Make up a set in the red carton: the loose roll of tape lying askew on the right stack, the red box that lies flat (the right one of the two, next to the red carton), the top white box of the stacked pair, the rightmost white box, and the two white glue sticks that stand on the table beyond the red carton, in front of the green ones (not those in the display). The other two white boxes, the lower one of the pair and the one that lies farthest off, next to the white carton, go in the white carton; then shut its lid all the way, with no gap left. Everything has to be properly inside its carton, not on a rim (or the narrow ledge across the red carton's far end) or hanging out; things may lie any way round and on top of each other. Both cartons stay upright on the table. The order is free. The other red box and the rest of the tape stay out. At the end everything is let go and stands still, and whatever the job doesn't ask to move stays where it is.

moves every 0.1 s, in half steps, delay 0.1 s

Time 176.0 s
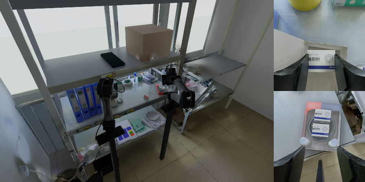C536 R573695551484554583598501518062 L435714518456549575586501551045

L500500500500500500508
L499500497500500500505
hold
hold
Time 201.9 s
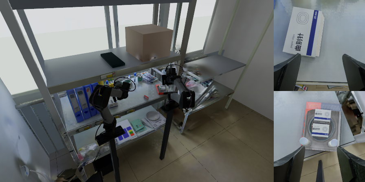C536 R573695551484554583598501518062 L458699500456547576585494552078

hold
hold
hold
hold
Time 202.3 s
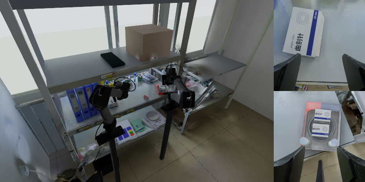C536 R573695551484554583598501518062 L458699500456547576585494552078

hold
hold
hold
hold
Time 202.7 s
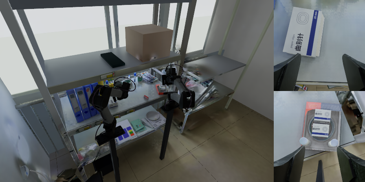C536 R573695551484554583598501518062 L458699500456547576585494552078

done
